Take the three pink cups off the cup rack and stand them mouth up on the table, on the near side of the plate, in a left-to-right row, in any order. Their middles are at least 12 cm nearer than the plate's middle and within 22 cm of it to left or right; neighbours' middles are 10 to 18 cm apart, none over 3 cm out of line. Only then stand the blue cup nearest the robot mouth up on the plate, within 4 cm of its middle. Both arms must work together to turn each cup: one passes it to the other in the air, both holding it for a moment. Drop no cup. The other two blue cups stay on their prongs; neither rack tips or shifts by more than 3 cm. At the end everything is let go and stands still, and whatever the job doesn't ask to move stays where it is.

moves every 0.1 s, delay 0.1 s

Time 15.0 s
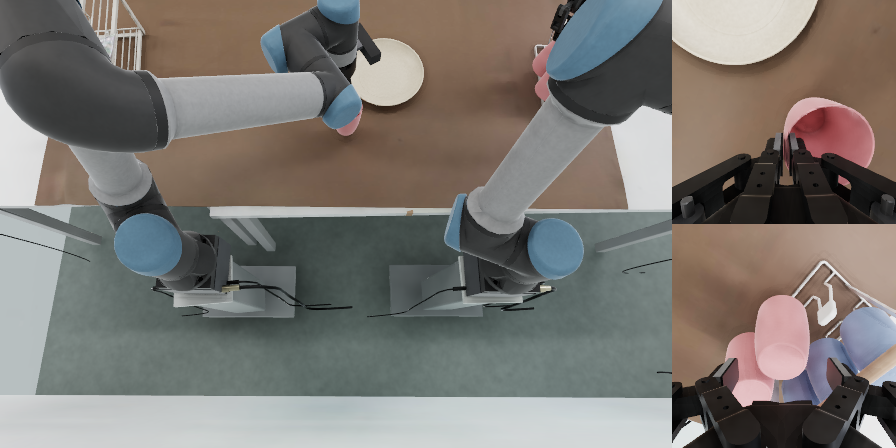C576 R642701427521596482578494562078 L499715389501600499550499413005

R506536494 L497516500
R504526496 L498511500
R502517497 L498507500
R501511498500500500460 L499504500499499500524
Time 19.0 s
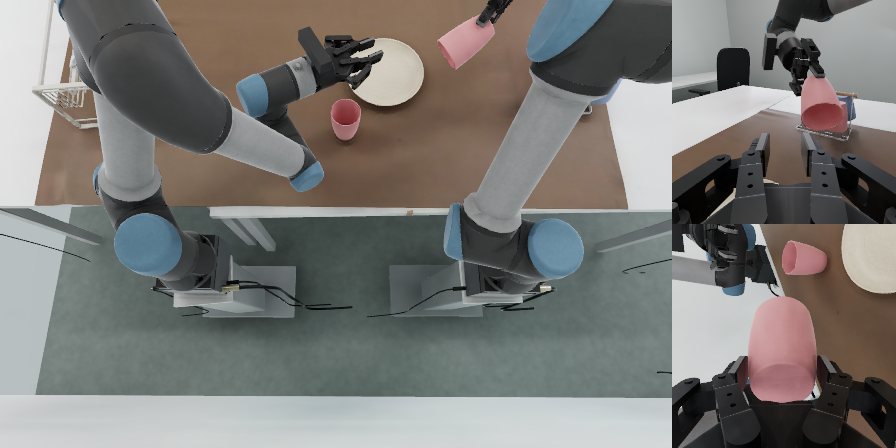C576 R573677408441543431524590536060 L518676395586509550550500413029

R425493485482499532490 L501495499504500493500
R443494489486499524490 L501498499502500497500
R463496493491499515490
R477497497495500509490
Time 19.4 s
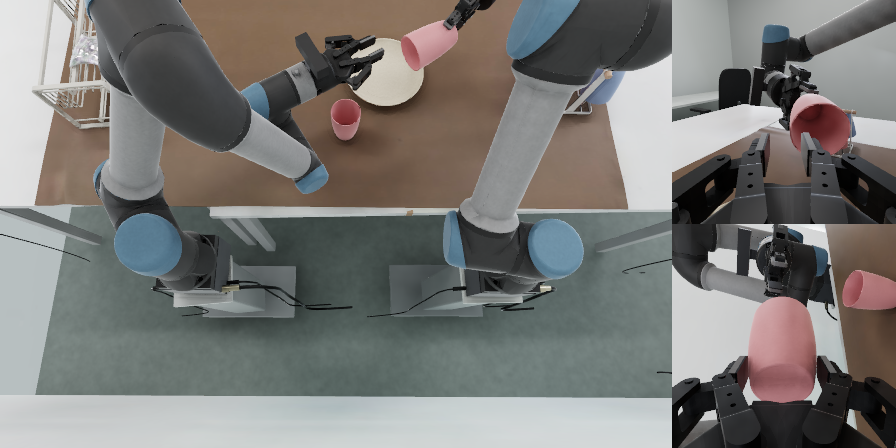C576 R554675403434512426496598520060 L519675395587500550550500413029

R487498498497500504490
R493498500
R496498500
R497498500
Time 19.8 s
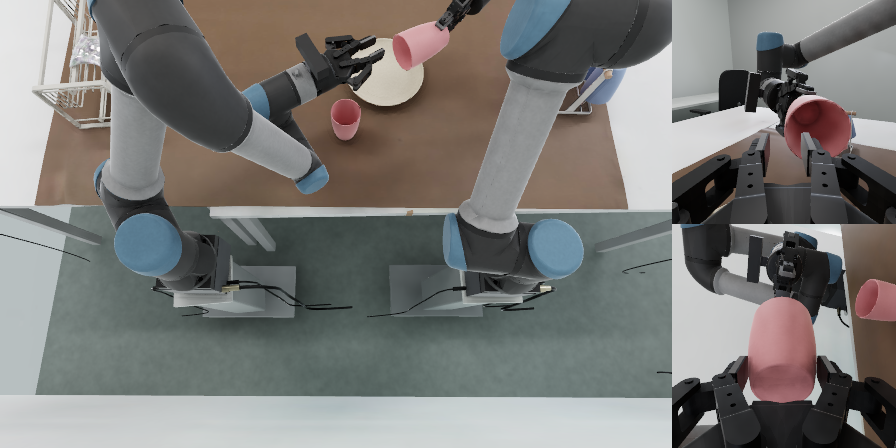C576 R550675403434506425491598517060 L519674394587500550550500413029

R498498500
hold
hold
hold
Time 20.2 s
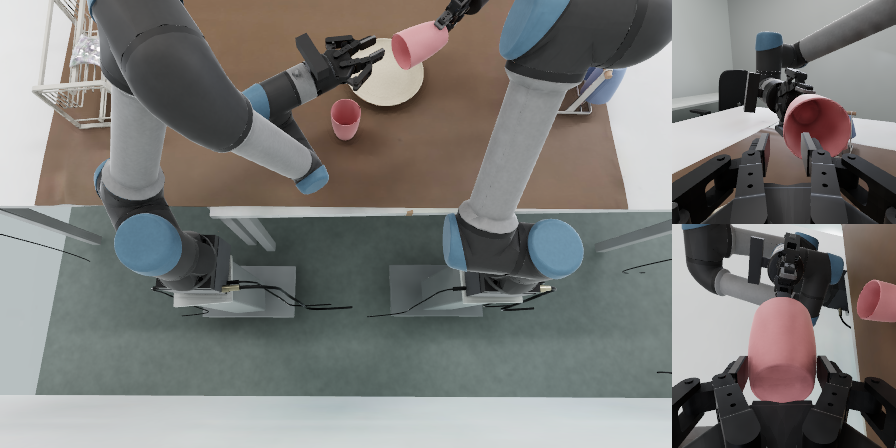C576 R549675403434506425490598516060 L519674394587500550550501413029

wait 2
L502499502
L505498503
L515498509499500500500
L524498514
L530499517
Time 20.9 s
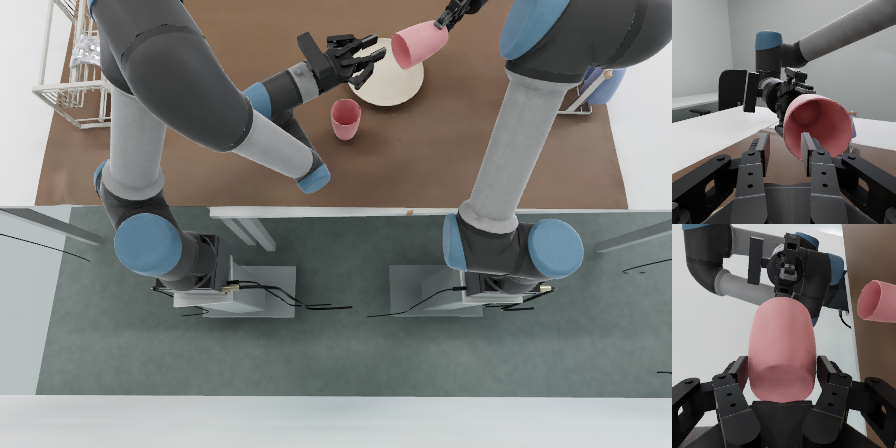C576 R549675403434506425491598516060 L520674395587500550550501413029

L533500519
L527501515
L521501511
L514502507
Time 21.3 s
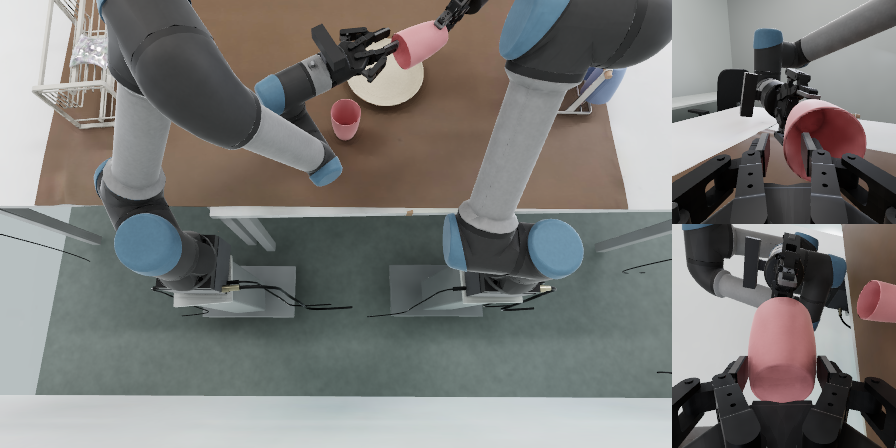C576 R549675403434506425491598516060 L527674399587500550550500413029

L508502504
L505502502499500500471
L503502501499500500471
L502501501499500500471
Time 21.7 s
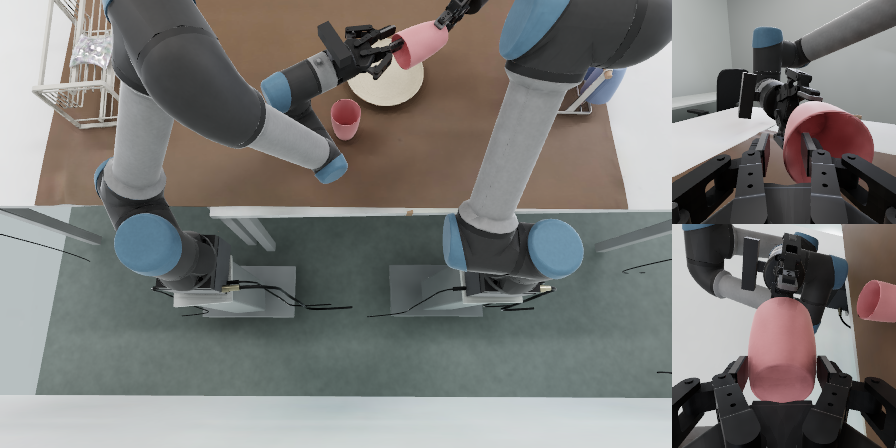C576 R549675403434506425491598516060 L530674401587500550550500413029

hold
L501501500500500500479
L500501500500500500492
L500500500500500500493
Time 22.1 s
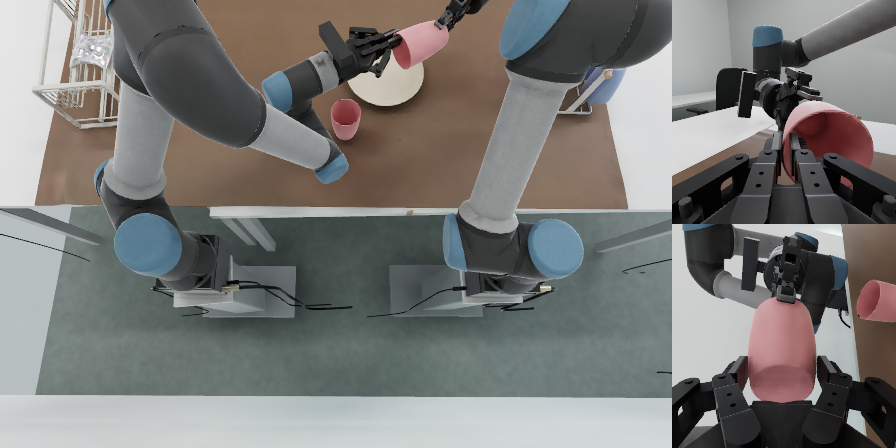C576 R549675403434506425491598516060 L530674401587500550550499413008

L499500500500500500493
R499500500500500500518
R500500500500500500518
R506500504500500500518
R512500507500500500518
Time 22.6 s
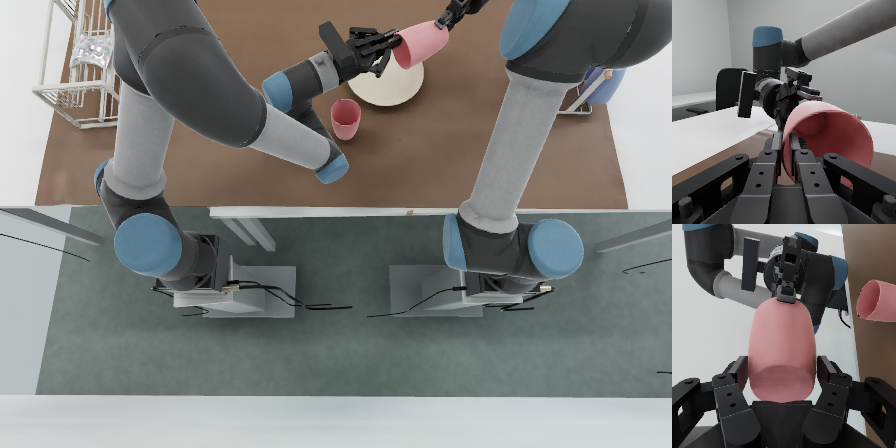C576 R550675403434506425491598516063 L530674401587500550550499413007

R524501512501500499512 L499501500500500501494
R535502517502500498500 L499501500499500502494
R554507518506500489500 L500506498495500510494
R569512518510499481500 L500510496491500517494
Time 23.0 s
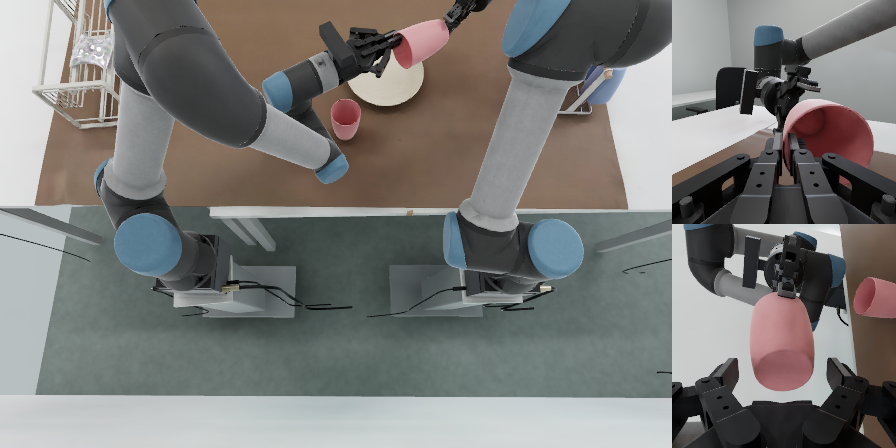C576 R554675405434507425491598517078 L530675401587501550550499413006

R586519515516499470500 L500517492484500529494
R598523512521499461500 L500523489479500538494
R607525511525500455500 L499528486475500545494
R613527510527500452500 L498531484473500550494
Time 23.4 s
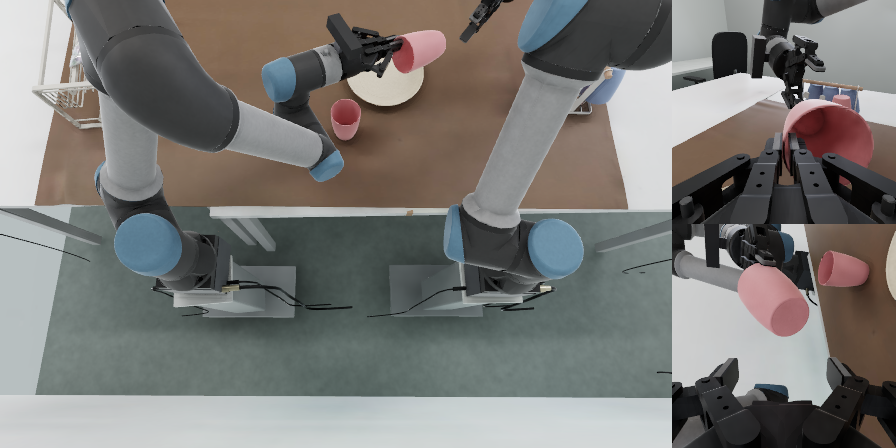C576 R573679408439529426511595528078 L531678400584525548550499413006

R616527509528501450500 L496532483471500552494
R617527509529501449500 L496532482470500554494
R618526509529501449500 L495537481469500555494
R618525509529501449500 L495543480468500557494
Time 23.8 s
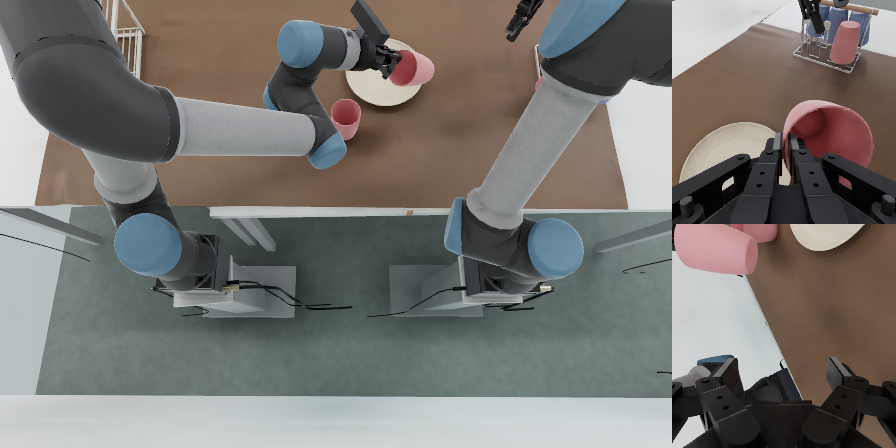C576 R600686411459566437546574549078 L531687397566565538550500414006

R612523509527500451500 L495551480468500557494
R606521508526500454500 L494557480468501557494
R587516507521500462500 L494557482472501551494
R570512505517501470500 L495554484476501543494
